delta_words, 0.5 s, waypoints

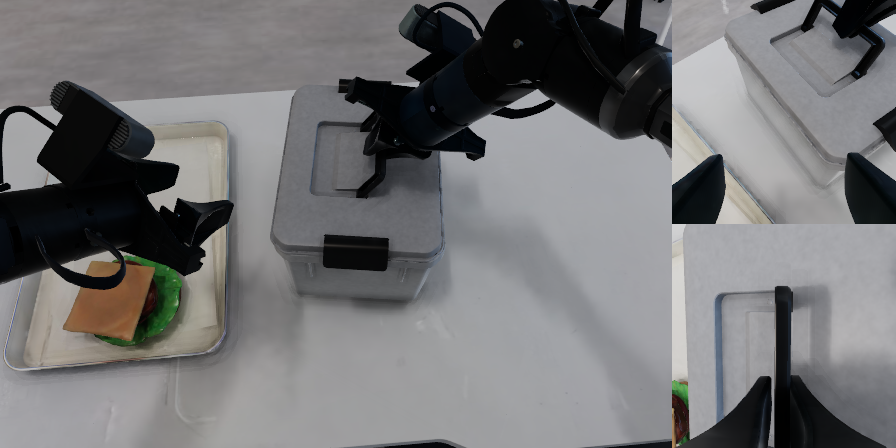R 48 434 374, -46 84 28, 87 50 -6, 7. L -128 380 271, 50 60 63, 79 -1 -61, 61. Camera 609, 0 85 53, 100 0 0

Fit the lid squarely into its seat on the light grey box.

R right 2 down 4 near 3 ccw 1 tipright 1 open 32 L tipaway 0 open 1
